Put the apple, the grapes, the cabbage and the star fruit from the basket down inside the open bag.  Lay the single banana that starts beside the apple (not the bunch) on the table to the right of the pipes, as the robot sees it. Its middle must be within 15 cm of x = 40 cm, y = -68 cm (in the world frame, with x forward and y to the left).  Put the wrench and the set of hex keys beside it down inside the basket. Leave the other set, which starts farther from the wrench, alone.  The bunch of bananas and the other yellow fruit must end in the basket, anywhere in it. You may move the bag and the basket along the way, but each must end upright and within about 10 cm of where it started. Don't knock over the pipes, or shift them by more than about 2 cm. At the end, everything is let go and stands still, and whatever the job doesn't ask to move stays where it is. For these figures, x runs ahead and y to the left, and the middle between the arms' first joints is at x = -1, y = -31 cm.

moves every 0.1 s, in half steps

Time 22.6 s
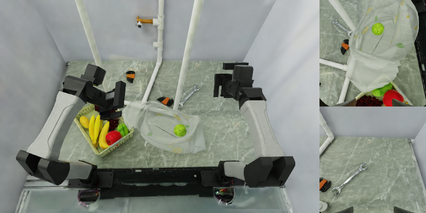C559 R579682382498566575600498504074 L460679351558580512499516401066

L427556464478492508500
L433556461477492507500
L455536463483496505500
L458540466483494502500
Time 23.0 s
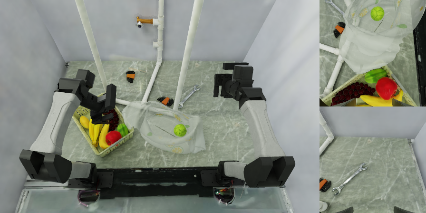C559 R579682382498566575600498504074 L450688350555583508506506400066

L457548468480492502500
L448560468476486501500
L460548473482490501500
L477546474484492500500
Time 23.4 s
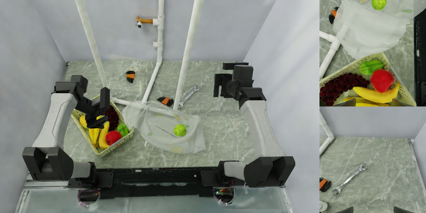C559 R579682382498566575600498504074 L442696347554584505514497401066

L488542477487494500500
L492542481490494500500
L492534491493492499500
L493528497496492499500
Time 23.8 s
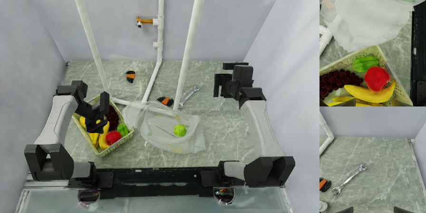C559 R579682382498566575600498504074 L441702344554584501516490402066

L498522496
L503518490497498500500
L506516487496500499500
L507514485
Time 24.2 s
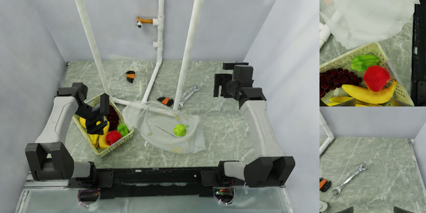C559 R579682382498566575600498504074 L440705344554584500517489402066

L507514482494500501500
L507510485
L506504489
L505502491
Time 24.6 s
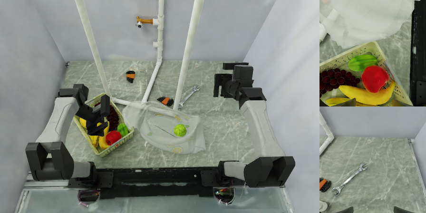C559 R579682382498566575600498504074 L441707343555584498517487402066

L505502491
L505502491
L503502490
L503502490
L503502490
L503502490
L503502490
L503500493
L501496496
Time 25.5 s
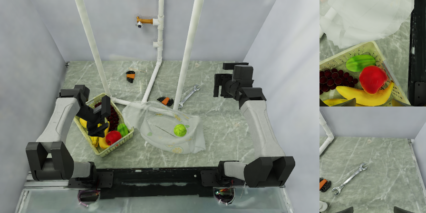C559 R579682382498566575600498504074 L441707342555584497517485403066

L500496500
L500496500
L500496500
L498496499
L498496499
L498496499
L498496499
L498496499
L498496499
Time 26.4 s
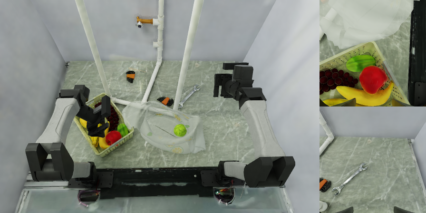C559 R579682382498566575600498504074 L441707342555584498517486402066

hold
hold
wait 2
L497502500494490501508
L497502500492482501508
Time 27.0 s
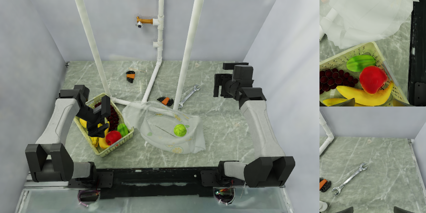C559 R579682382498566575600498504074 L441707341554584498519485403073

L497506500484468500500
L497508500480458499500
L497512503476450501500
L496514505474446500500
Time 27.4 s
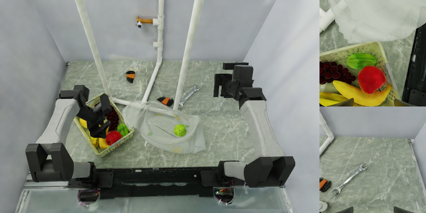C559 R579682382498566575600498504074 L442708341554584500536477409074

L497518507474444500500
L497520507472442500500
L498526509473442499500
L498530512473442499500
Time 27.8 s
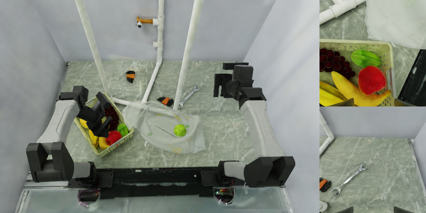C559 R579682382498566575600498504074 L442710341554584505558467425074

L503540513477454500500
L507544513484466500500
L511548512492480501500
L514548511493488502500
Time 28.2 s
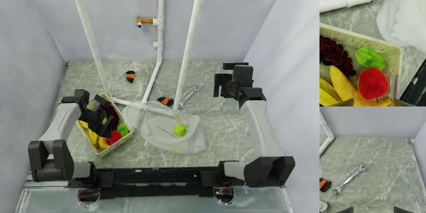C559 R579682382498566575600498504074 L443716341554584507568461438074

L511534512497494503500
L509530515
L506530512
L507532508
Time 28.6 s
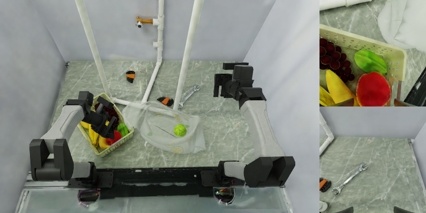C559 R579682382498566575600498504074 L446720341554584508569461439074

L503526505
L503520503496498502500
L501520498495498503500
L503522493492500504500
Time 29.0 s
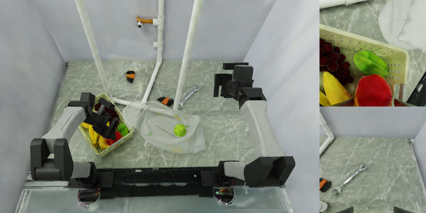C559 R579682382498566575600498504074 L447722341554584509569461439074

L503524490490502502500
L502520491492502504500
L499518494493500502500
L497514497495500503500
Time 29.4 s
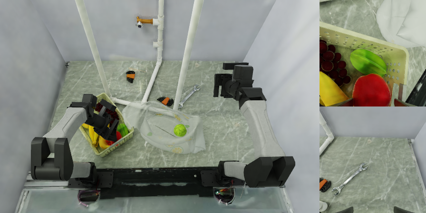C559 R579682382498566575600498504074 L447723340554584506569460439074

L496512499495500503500
L496510499495500503500
L496510499495500503500
L496510499495500503500
L496510499495500503500
L496510499495500503500
L497508500
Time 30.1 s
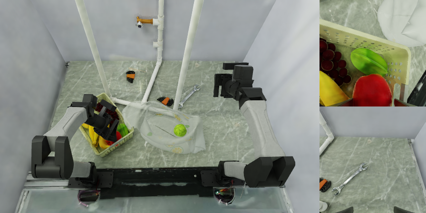C559 R579682382498566575600498504074 L447724340554584505569460440074

L499504502
hold
hold
hold
L500500503500500500495
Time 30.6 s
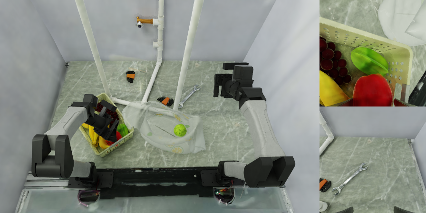C559 R579682382498566575600498504074 L447725339553585504569460440072

L500498503500500500495
L502498501500500500495
L501498498501500498495
L501496498501500498495
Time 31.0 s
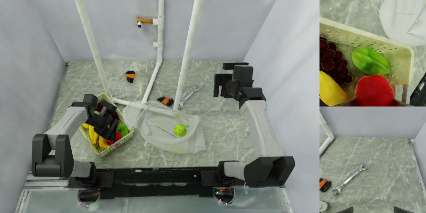C559 R579682382498566575600498504074 L447725340553585504569460440066

L501496498500500497495
L501496498500500497495
L501496498500500497495
L501496498500500497507
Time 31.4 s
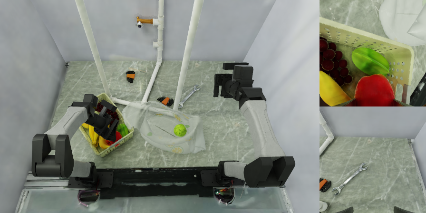C559 R579682382498566575600498504074 L447725340553585504569460440064

hold
L503496500
L504496498
L504496498
L503496500
L503496500
L503496500
L504496498
L504496498
L504496498
L503496500
L504496498
L504496498
L504496498
L503496500
L503496500
L501498498
L503498500
L504498498
L504496498
L503496500
L501498498
hold
L503498500
L497486497
L489474494498502499500
L480452481491506498500
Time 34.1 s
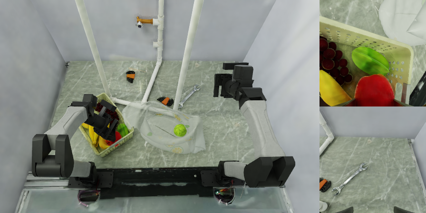C559 R579682382498566575600498504074 L446724339553585504569460440064

L471432469486508499500
L456406475484504500500
L444388477483500502500
L445378504490492515500
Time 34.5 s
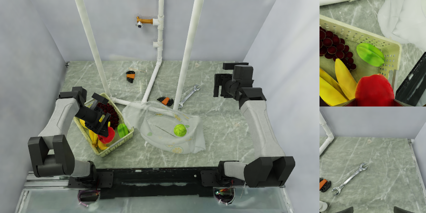C559 R579682382498566575600498504074 L439710341553585503571458443064

L453376526497486529500
L484378533506486541500
L509380533512482546500
L533382526517476542500
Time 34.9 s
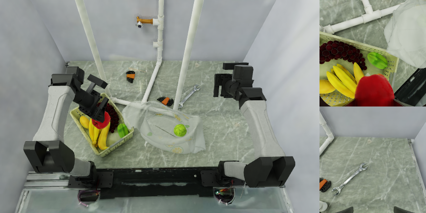C559 R579682382498566575600498504074 L438691349541590513577474441064

L541382526524468537500
L549388522527458530500
L558392521531454522500
L560420512528452513500
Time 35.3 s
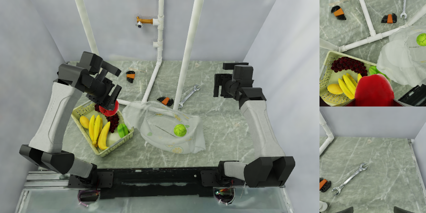C559 R579682382498566575600498504074 L453669353527590535584496446064

L555442508523454506500
L551458508522454502500
L537466515520460501500
L546472514517466498500
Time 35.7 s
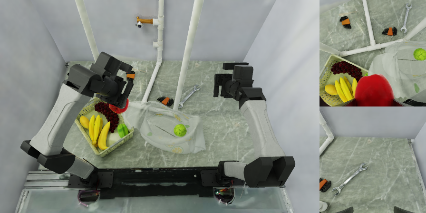C559 R579682382498566575600498504074 L464663352521586545590500457064

L556478514515470497500
L572480512515474494500
L559484509512478494500
L559488509513478493500
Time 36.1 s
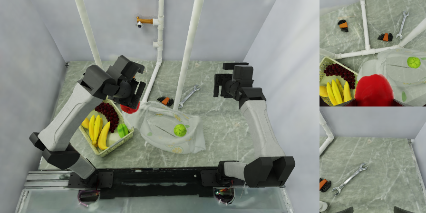C559 R579682382498566575600498504074 L474662351520585549592500461064

L563490508516478493500
L577492506518478491500
L569490510516482490500
L570492513517482488500
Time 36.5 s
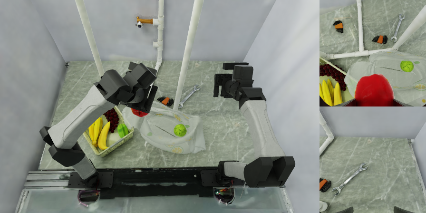C559 R579682382498566575600498504074 L486664348518584552594501466064

L572492510517486485500
L583494506517488485500
L576494505517492485500
L575504512515494484500
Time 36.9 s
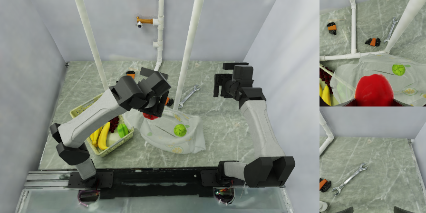C559 R579682382498566575600498504074 L497666346521581555594499467064

L574516516517496483500
L570524515514496486500
L557550515510496490500
L546562519509496492500
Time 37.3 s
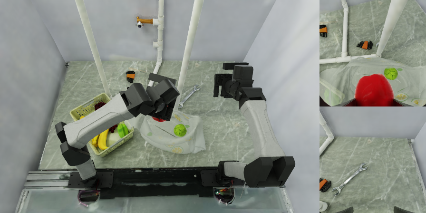C559 R579682382498566575600498504074 L506673346524579556594496465064

L531558522508494493500
L528552520509494492500
L533544519512494489500
L527534517512496489500
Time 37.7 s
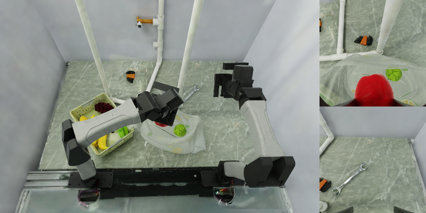C559 R579682382498566575600498504074 L508686347521581555594499466064

L527540514512496489500
L530546517512496489500
L524530515512496489500
L526532516510496490500
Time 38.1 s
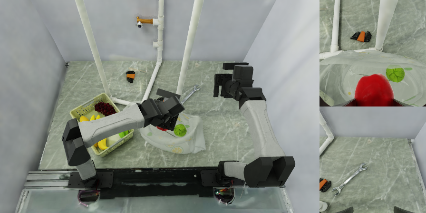C559 R579682382498566575600498504074 L510696347521581555594499466064

L529538518510494490500
L529554518509494492500
L527568514507496495500
L527570514507496498500
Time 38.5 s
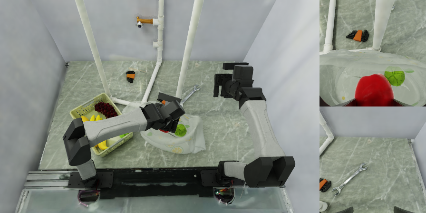C559 R579682382498566575600498504074 L513704348522580555594498466064

L527566514507496498500
L523544513508496496500
L521536515508496496500
L519532515508496496500
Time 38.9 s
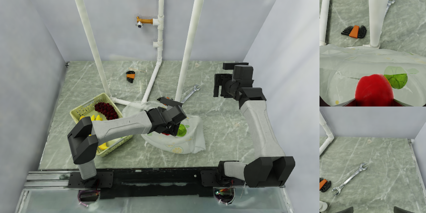C559 R579682382498566575600498504074 L515711348522580555594498466064

L514528514507496498500
L510534510506496499500
L507532508504496501500
L507530508504496501500
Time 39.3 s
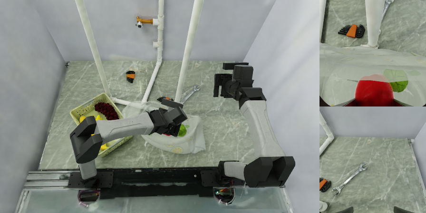C559 R579682382498566575600498504074 L516715349522580555594498466064

L507528508504496501500
L503528505504496501500
L502528504504496501500
L499530504503496503500
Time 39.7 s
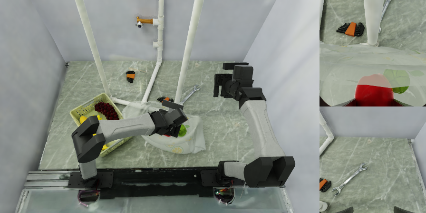C559 R579682382498566575600498504074 L516718349521581555594498466064

L501524506503496503500
L501518506504496501500
L501512506504496501500
L501510506504496501500
